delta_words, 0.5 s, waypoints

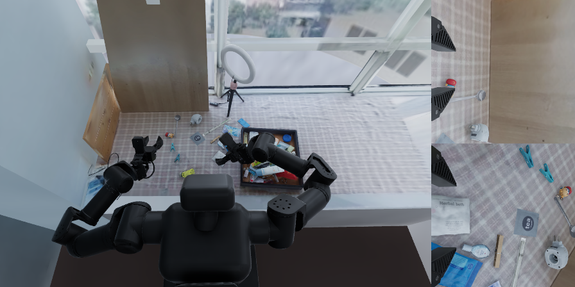R 41 1148 585, -42 83 36, 63 -1 78, 88. L -325 1058 633, 0 50 87, 100 -1 1, 53. Camera 1211, 0 87 50, 100 0 0

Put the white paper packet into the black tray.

R left 9 down 45 away 6 tipnear 1 close 4 L right 0 open 1
